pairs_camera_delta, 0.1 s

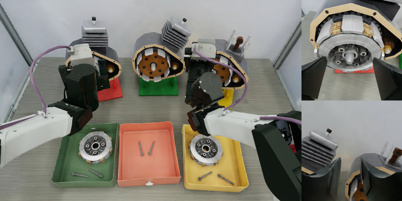R 156 -166 667, 15 -95 29, 98 10 -19, 32. L -214 -84 722, -25 -63 74, 97 -19 17, 84. Camera 709, 0 -60 -80

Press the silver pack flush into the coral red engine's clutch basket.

R: position x=-11 y=+8 z=-2 rotation rx=-2.1 ry=-0.8 rz=-2.3 grip=-11 | L: position x=-3 y=-1 z=-1 rotation rx=+0.6 ry=+0.7 rz=-0.2 grip=+1
